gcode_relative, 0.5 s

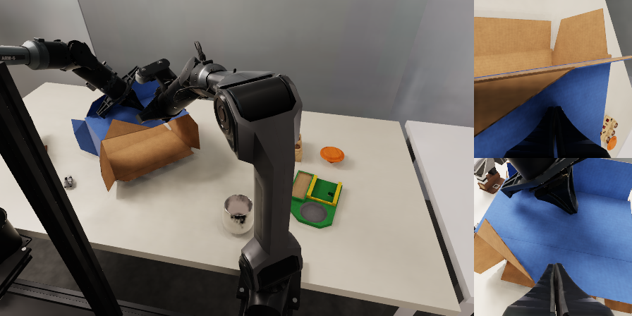R 321 32 196, 37 64 -68, 87 -50 0, 0. L 406 127 158, 45 -37 -81, 61 -54 58, 0. Camera -316 -294 630, 75 15 -64, 20 -98 1

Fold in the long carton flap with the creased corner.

T1 G91 G1 X10.4 Y4.1 Z-8.4 A0.6 B0.1 C0.1 S0.0
T2 G91 G1 X0.0 Y0.0 Z0.4 A0.3 B0.0 C-0.4 S0.0
